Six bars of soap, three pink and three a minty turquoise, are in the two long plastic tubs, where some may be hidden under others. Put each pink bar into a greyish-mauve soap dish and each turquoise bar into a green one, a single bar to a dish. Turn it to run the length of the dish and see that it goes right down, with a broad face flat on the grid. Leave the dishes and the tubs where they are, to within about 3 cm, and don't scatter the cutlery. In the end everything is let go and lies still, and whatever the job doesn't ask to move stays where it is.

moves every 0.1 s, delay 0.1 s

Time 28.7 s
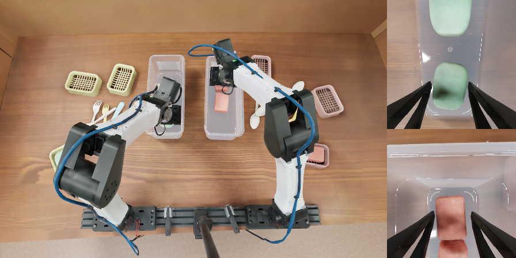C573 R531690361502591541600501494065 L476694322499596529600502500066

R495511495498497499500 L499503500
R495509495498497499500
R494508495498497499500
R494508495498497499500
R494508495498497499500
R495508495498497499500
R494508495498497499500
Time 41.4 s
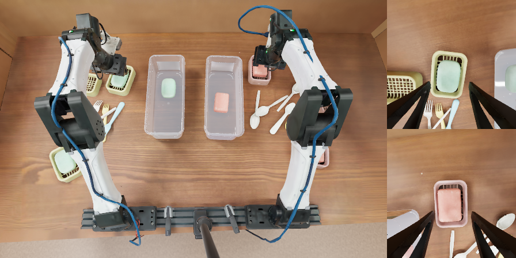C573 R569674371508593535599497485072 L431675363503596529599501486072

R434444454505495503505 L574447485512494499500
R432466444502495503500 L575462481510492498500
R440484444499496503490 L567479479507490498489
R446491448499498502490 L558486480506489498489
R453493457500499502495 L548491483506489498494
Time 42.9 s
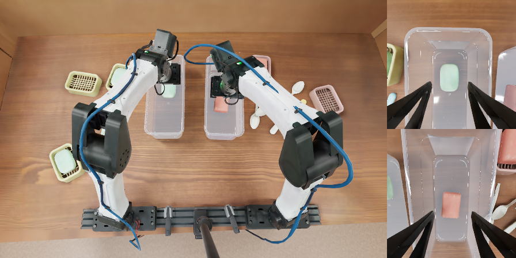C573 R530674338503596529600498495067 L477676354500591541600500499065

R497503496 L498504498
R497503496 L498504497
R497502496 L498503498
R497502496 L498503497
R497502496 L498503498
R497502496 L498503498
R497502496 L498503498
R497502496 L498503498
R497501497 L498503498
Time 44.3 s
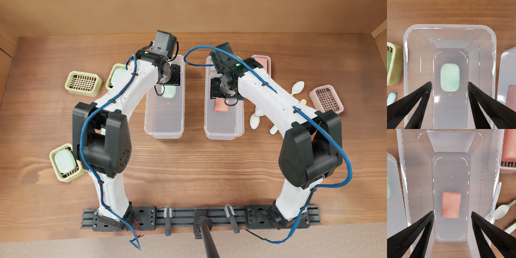C573 R530675338504596528600498495067 L476677353499592540600501500065

R497498499
R497498499
R498498499
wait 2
R499498500
R500498500
R500498500
R499501500 L500502500
R499504500 L500505500
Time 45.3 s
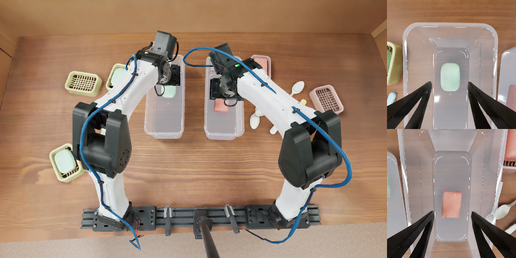C573 R530675337503596528600498496067 L476677353499592540600501500065

R499513500 L500514501
R499521499 L500522501500499499500
R499528498 L499530500
R500533497 L499534499
R500533496497500499500 L499531499
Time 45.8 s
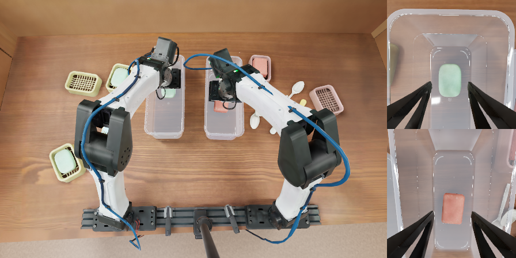C573 R529682338502595531600499496067 L476686354499591541600501500065

R501530496497500499500 L499526499
R501524497 L500520500
R500520497 L500516500
R500515497 L500512500
R500512498 L500509500
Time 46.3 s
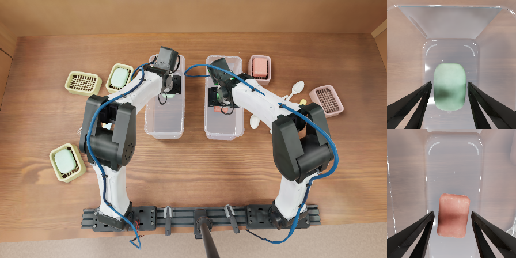C573 R529690338503595530600498496067 L476694353499592540600501500065

R500509499 L500506500
R500507499 L500504501
R501506498 L500503501
R501506498 L500503501
R500505498 L500502501
R500505499 L500502501
R500505499 L501502500
R500505499
R500505499
R500505499
R500504499
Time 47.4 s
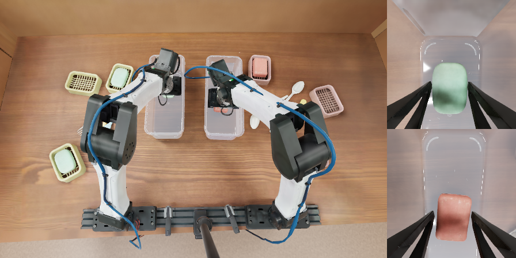C573 R529692337503596529600498496067 L476695353499592540600501500065

R500502500
hold
hold
hold
hold
R500500500500500501477 L501500500500500500478
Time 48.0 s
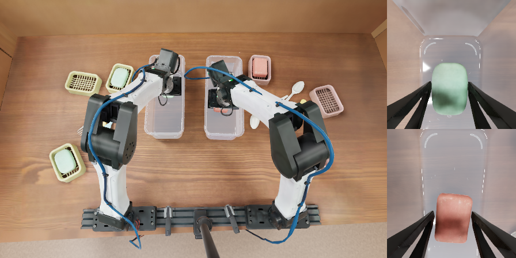C573 R529693337503596528600498496067 L476695353499592540600501500065

R500500500500500501477 L501500500500500500478
R500500500500500501487 L500500501500500500487
R500499500500500501487 L500499501500500500487
R500499500500500501487 L500499501500500500487
R500498501
R498487505502500502490 L502486505502500499490
R496475509504500503490 L503474510505500499490
R495460510505500503490 L504459510506500499490
R495445512506500503490 L504445511506500498490
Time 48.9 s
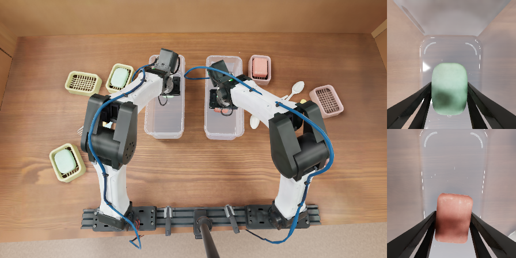C573 R530692336504596526600497496057 L476695352498592538600502500057

R494426515508500504490 L503426512508500498490
R494411515510500505490 L504408514511500497490
R511401516512499506490 L491394514512494496490
R528400514511497505490 L479388514512488496490
R555422509509495503490 L459407514510478496490
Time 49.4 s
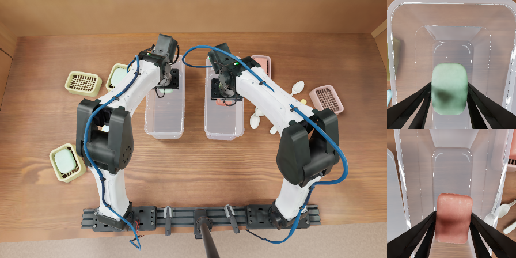C573 R532669337503597525600497497057 L475675351497594534600502503057

R574444508509493502490 L438429515508470496490
R584468501506490500490 L424455512506464498490
R585485493503487498490 L421470510505462499490
R581493492503485499490 L424482509505462500490
R578493494504484499490 L425490509504462501490
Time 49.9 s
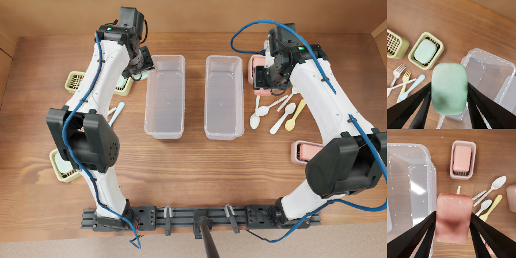C573 R568662338503596528600497499057 L448661355486594532590499544057

R578488498506483499490 L424495507504462502490
R578483503508483498490 L423494506505461503490
R578485505508483498490 L424490505507462505490
R578488509508483498490 L425488506509463506490
R571494507505483499490 L430490504509466506490
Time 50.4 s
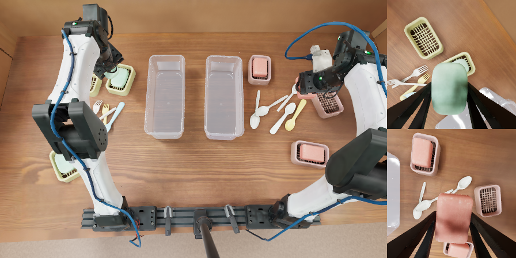C573 R604662337501595531599496509057 L420665356471593523559499581057

R565498504504484499490 L434492503508468506490
R556499505505485499490 L441496501506472506490
R550499506505487499490 L447498501506474506490
R539504505504489500490 L457503500504479506490
R531509504503490501490 L464507499502483505490
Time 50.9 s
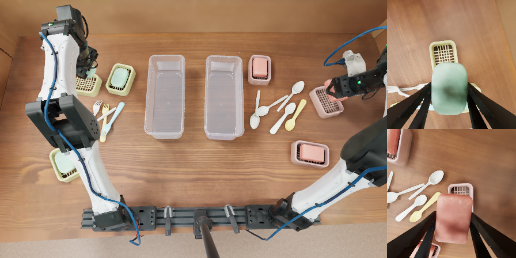C573 R629668337498596529598496521057 L399670357461591515527496596057

R518512502502492502490 L474509498500488504490
R510513502502494502490 L481510497498492503490
R502508503502496502490 L489505497498496503490
R498504503502498502490 L494501499498499503490
R498501502 L495493499500499503490
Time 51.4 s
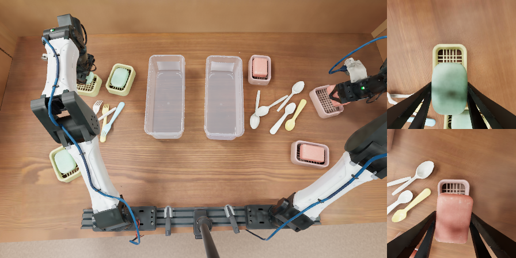C573 R633676336494596526597499526057 L395679356461592507519501598057

R498499501 L494491500500499503490
R499499501 L494489500501499504490
R499498501 L494488501501499504490
R499498501 L494488500501499504490
R499498501 L494488500501500504490
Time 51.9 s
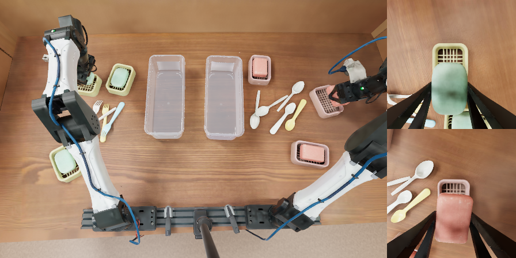C573 R633676336494596526597499526057 L395680356461592506519501598057

R499498501 L494488500501500504490
R499498501 L494488500501500504490
R499498500 L494488500501500504490
L494488500501500504490
L494488500501500504490
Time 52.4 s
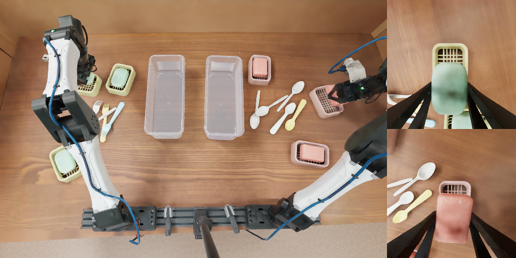C573 R632676337492596527596500527057 L395680356461592506519501598057

R501498500 L494488500501500504490
R501498499 L495489500501500503490
R502498499 L496489500
R502498499 L497490501
R502498500 L498490501
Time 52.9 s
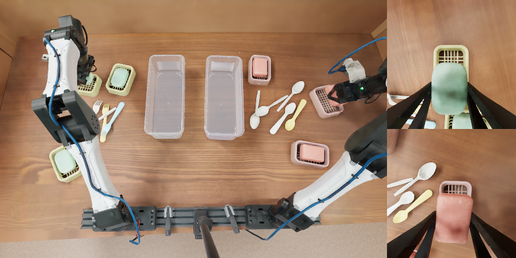C573 R632676337492596527596501527057 L394680356459591506519502598057

R502498500 L498490501
R502498500 L498490501
R501498500 L498490501
R501498500 L498490501
R501498500 L498490501
R501498499 L498490501
R501498500 L498491501
R501498499 L498491501
R501498499 L499491501
R502501500500499499490 L497494502
R502504500500498499490 L495497502502498500490
R503512501500495499490 L491505502
R503520501500494499490 L487514502501496500490
R501526500499494500490 L485522501499496499490
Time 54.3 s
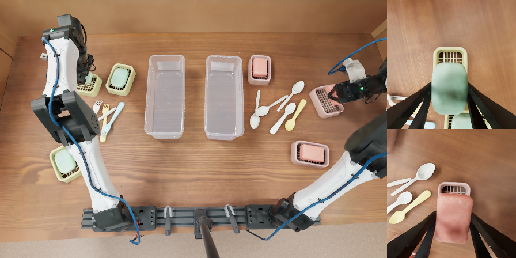C573 R633678338493595529595498530057 L393679357458590507518500598057

R499527499498495501490 L486529500498497499490
R499522499498497501490 L488532500496498499490
R499517500 L491532499496498498490
R499512500 L494528499496499498490
R499509499 L495522498497499498490
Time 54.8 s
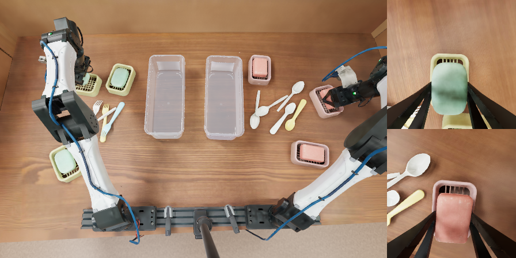C573 R633686338491596527594499534057 L388684357458591506515501599057

R499506499 L497517498
R498504499 L498515498
R499503499 L498515498
R499503499 L498515499
R499503499 L499515499
R499503499 L498515499
R499503500 L498515499
R499502500 L499515499
L498515499
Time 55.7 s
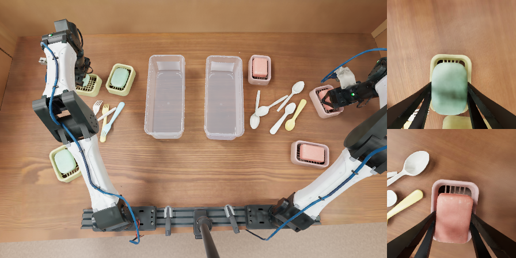C573 R633688338491596527594500534057 L388685357458591505515501599057

L499515499
L498515499
L498515499
L499515499
L499515499
L499515499
L498515499
L498515499
L499515499
L498515499
L499515499
L498515499
L498515499
L499515499
L498515499
L498515499
L499517499
L499520499
L499522499
L499524497497500499490
L500524494496500498490
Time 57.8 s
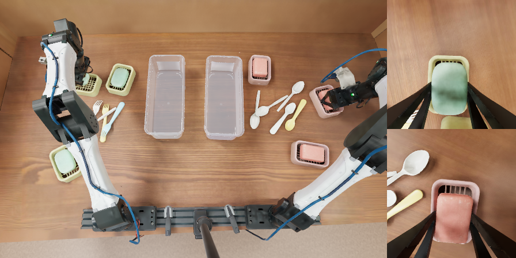C573 R633688338491596527594500534057 L388685359457590507515499599057

L500524493495500498490
L500520494495500498490
L500519494496500498490
L500519495496500498490
L500519495496500498490
L500519495496500498490
L500519495496500498490
L500519495496500498490
L500519495496500498490
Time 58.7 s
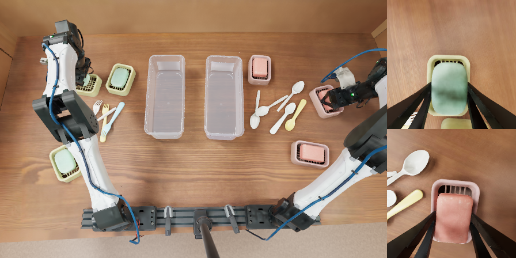C573 R633688338491596527594500534057 L388686358458590506516500599057

L500518495496499498490
L500513496497499499490
L500506498
hold
hold
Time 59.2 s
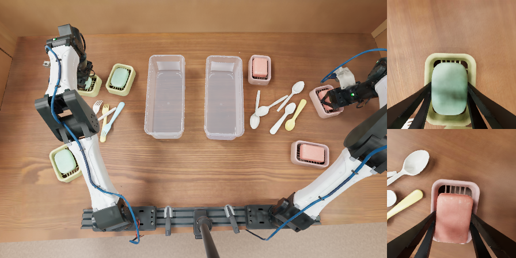C573 R633688338491596527594500534056 L388690357458591503515503599057

R500500500500500500514 L500493501501500500490
R501499500 L499486504503500500490
L499486505503500500490
R501498501501500500496 L499487505503500500490
R502489504502500499500 L499491504503500500514
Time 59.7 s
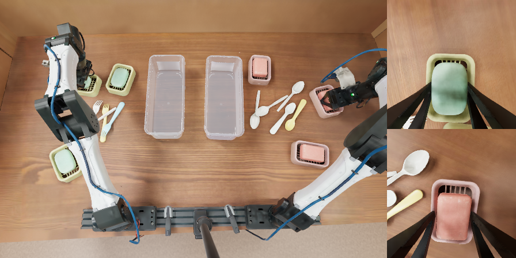C573 R633688338491596527594500534062 L387688357458591504515503599057

R504479507504500498500 L499494503
R505463508505500497500 L499494503
R505451507505500497500 L500494503502500500491
R502439503506500497507 L501492503503500500492
R500431500506500496507 L501491501
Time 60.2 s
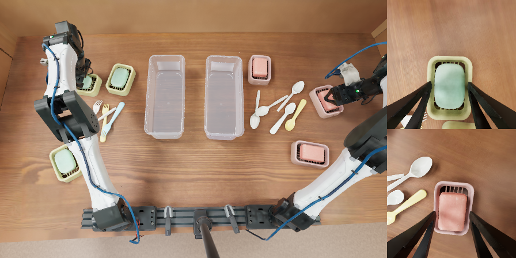C573 R633680339490596526594501534063 L387687358458590505515502599061

R497428493507500496513 L501475502505500501500
R495428489508500495510 L500458503507501502500
R492441484506500496505 L504443495507501502506
R491452482504500497500 L508428488507501502506
R491467482502500498500 L514426473506501502512
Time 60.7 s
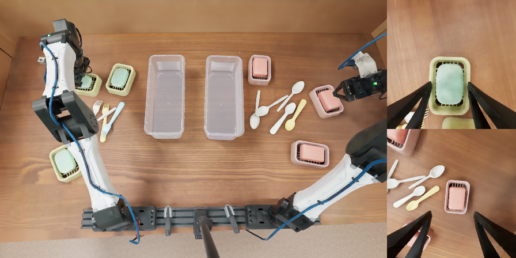C573 R629661333491596528594499534076 L387680356457590506515500599067

R491478482501499500500 L520433463504501501509
R492488484500500501500 L524448458502500500500
R493493487499500501500 L524459461501500500500
R494492491 L522470464
R496490493 L523475468500499499500
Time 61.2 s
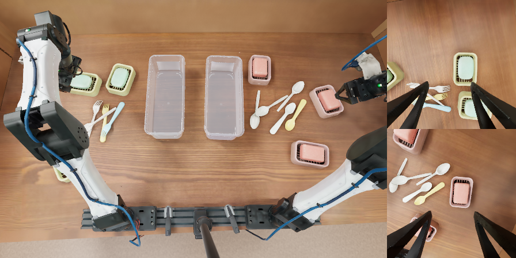C573 R627659329489596526594501534076 L393662340458590505515502599076

R497489494 L521479475
R497489494 L519482480501500500500
R497489494 L514487484501500499500
R497489495 L510490487500500499500
R498490496 L508491491
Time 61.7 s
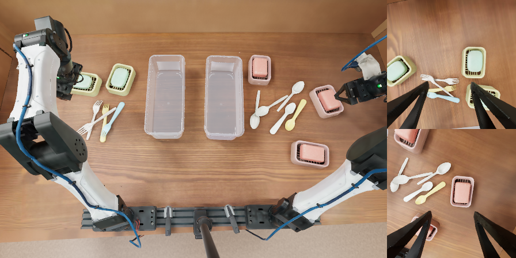C573 R627658329490596526594501534076 L396659333458591502515504599076

R498492496 L508490494
R498493496 L507489495
R498493496 L507489496
R498493496 L507489496
R499493497 L507489496
R499492497 L507489496
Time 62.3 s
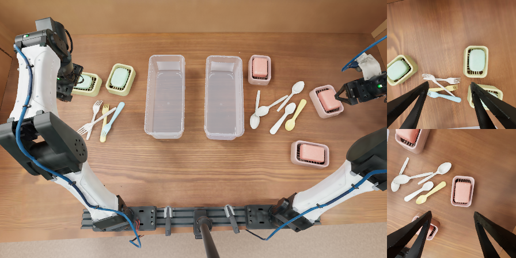C573 R627658329489596526594501534076 L397660332459591502515505599076

R499492497 L507489496
R499492497 L507489496
R499492497 L507489496
R499492497 L506489498
R499492497 L506493499
R499492497 L505498500
R499493498 L504502500
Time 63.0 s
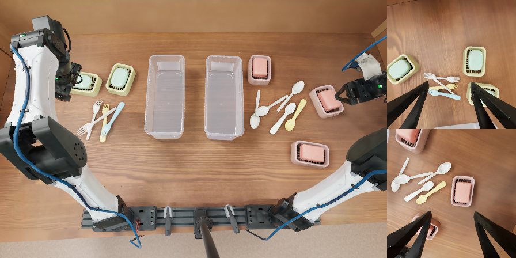C573 R627657328490596526594501534076 L397657331458591504514503599076

R499496498 L504502500
L504501500
L503501501
L503501501
L503501501
